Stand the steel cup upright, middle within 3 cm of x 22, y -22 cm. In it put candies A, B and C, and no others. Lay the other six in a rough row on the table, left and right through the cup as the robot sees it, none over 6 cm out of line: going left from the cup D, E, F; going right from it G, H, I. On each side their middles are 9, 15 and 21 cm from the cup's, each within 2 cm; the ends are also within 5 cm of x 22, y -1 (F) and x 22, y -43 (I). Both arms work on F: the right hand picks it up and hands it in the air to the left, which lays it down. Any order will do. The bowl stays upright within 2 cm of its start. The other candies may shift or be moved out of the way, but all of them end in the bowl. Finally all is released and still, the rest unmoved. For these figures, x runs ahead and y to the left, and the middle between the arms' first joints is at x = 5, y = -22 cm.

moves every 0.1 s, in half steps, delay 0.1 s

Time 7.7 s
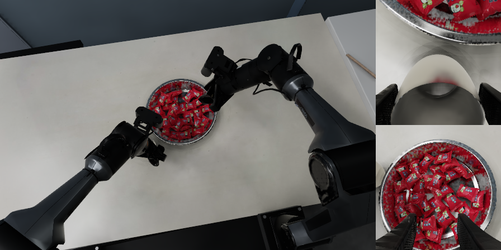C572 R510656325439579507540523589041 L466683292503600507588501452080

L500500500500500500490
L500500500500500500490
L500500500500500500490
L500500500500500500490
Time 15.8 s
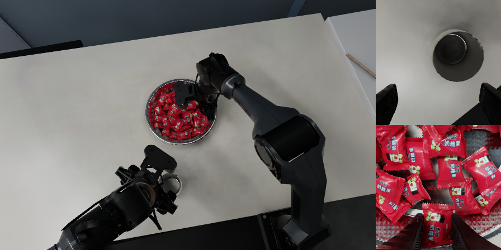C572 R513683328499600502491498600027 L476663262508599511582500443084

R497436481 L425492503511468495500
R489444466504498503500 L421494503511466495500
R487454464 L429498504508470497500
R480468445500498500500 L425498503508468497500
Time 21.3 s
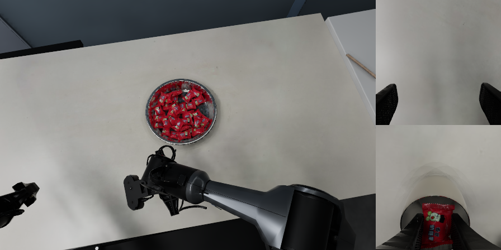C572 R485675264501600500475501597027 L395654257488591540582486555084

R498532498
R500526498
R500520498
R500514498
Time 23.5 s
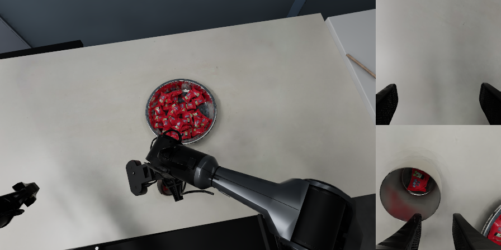C572 R488668274499600501472499596031 L395654257488591540582486555084

R521502564502494500500
R522504570504494501500
R526508585504494501500
R519504567504496501500
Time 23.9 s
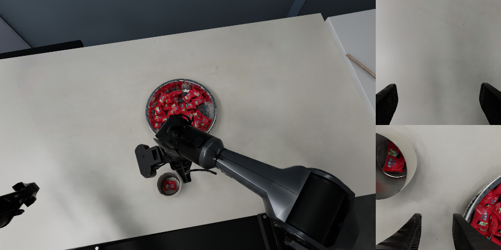C572 R491669282500600501470499595031 L395654257488591540582486555084

R518504569504494503500
R520504576506494503500
R526506589506494503500
R518504569506496503500
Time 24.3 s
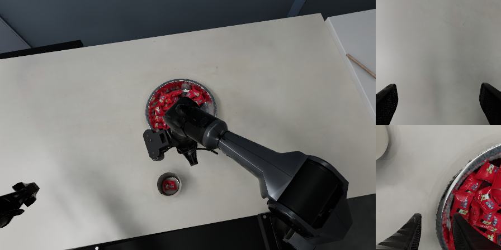C572 R496671295500600501467498594031 L395654257488591540582486555084

R518504569506496503500
R520504574506494503500
R526506587506494501500
R520502570504496501500
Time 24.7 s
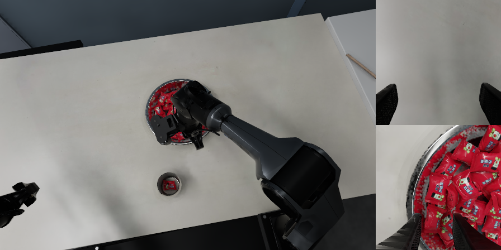C572 R499673306499600503465497593031 L395654257488591540582486555084

R521504568504496501500
R524504572504494501500
R529506579504494501500
R525504564
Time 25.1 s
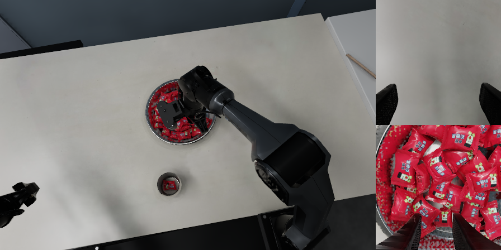C572 R502676318498600505462494592031 L395654257488591540582486555084

R523502554
R520500545500496500500
R518498541
R517498535
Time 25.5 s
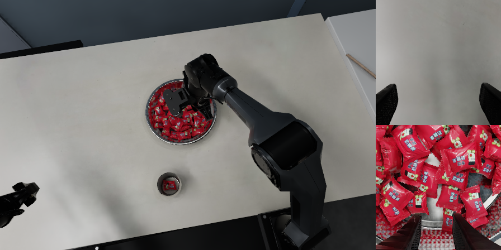C572 R505678327497600507460493591031 L395654257488591540582486555084

R514496528500498500500
R511496522
R510496518
R510494516
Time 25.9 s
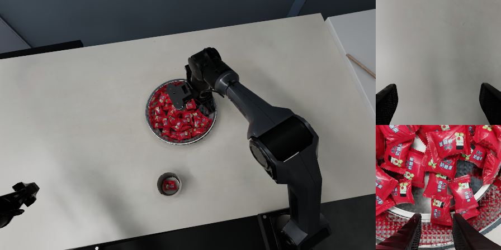C572 R507678332497600507459492591031 L395654257488591540582486555084

R510494516
R510494516
R508494511
R507494505
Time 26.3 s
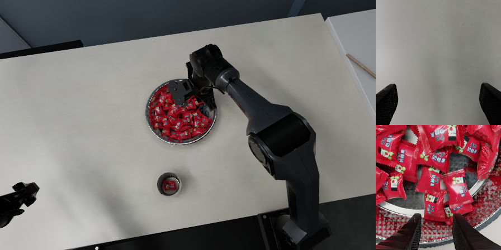C572 R508679335497600508458492591031 L395654257488591540582486555084

R504492501
R504490501
R504492501
R504492501
R502494500
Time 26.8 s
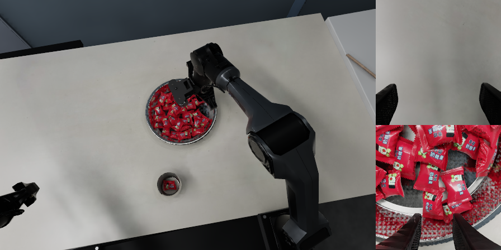C572 R508679335497600507458492591031 L395654257488591540582486555084

R502494500
hold
hold
hold
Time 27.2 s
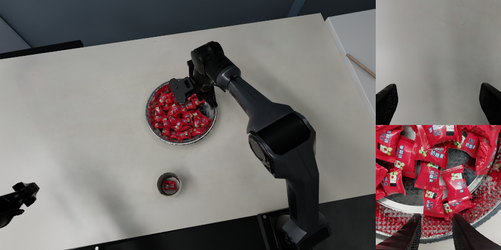C572 R509678335497600507459493591031 L395654257488591540582486555084

hold
R493516493498502500500
R486530488494504497500
R482540485492506497500
R484534488494504497500
R487528490
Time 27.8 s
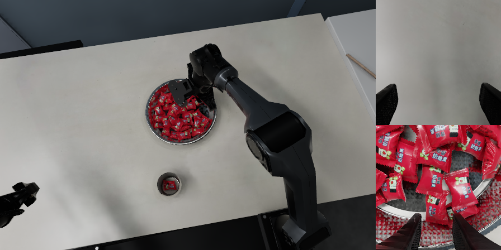C572 R508682334498600504460496592031 L395654257488591540582486555084

R490522497498502500500
R492524499
R494526499498502498500
R494524501
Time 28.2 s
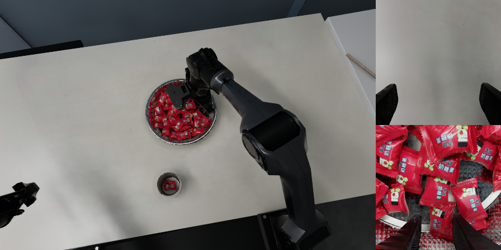C572 R507686333500600501460499592031 L395654257488591540582486555084

R493522503500500500500
R493520505500500500500
R491514505
R492508503
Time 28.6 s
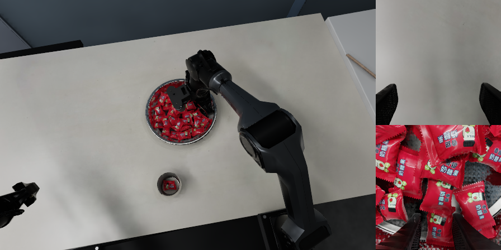C572 R508689332501600499461501592031 L395654257488591540582486555084

R492504503
R492504503
R492504503
R493504503
R493502503
R496502501
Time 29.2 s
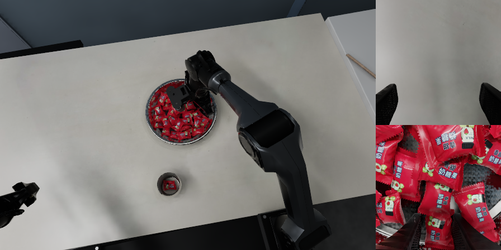C572 R507689333500600499461501592031 L395654257488591540582486555084

hold
hold
hold
hold
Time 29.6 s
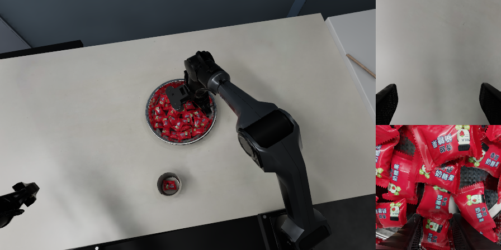C572 R506689333500600500461500592031 L395654257488591540582486555084

hold
R502500498500500500495
R500500498500500500495
R500500498500500500492
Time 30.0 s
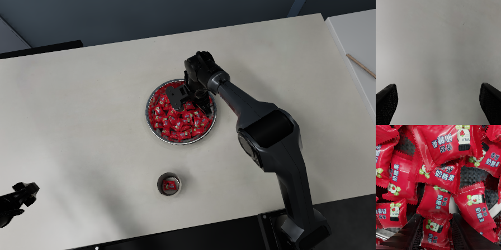C572 R506690333500600500461500592029 L395654257488591540582486555084

R502500500500500500492
R500500500500500500495
R500500500500500500495
R500458500506500503506
